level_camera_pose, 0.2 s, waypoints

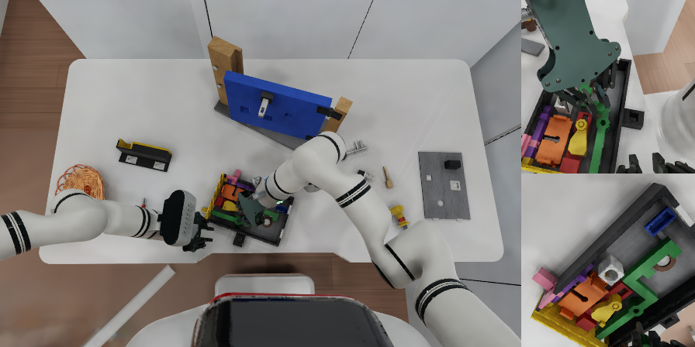R -39 792 102, -44 87 -21, 45 2 -89, 12. L -121 793 59, 49 87 -4, -8 0 -100, 19. Camera 872, 1 97 25, 100 -1 0
R490698276456587479545502411012 L470698265549587496492500400019

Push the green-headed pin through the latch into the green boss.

R489704276455587479544501410000 L470698265550587497492501400018
